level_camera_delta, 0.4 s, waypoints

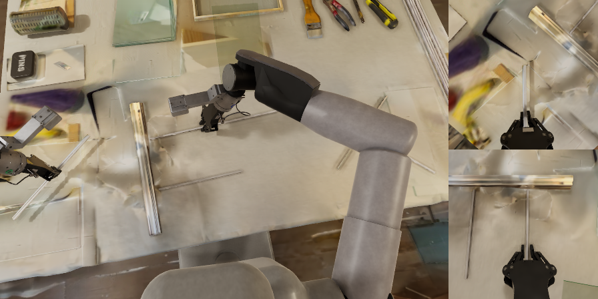R -71 781 313, -40 91 -10, -23 0 97, 15. L -492 756 167, 4 100 9, 81 1 -58, 10. Camera 796, -1 96 29, 100 1 0

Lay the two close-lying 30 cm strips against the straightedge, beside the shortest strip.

R500492500500500500501 L500500500500500500490
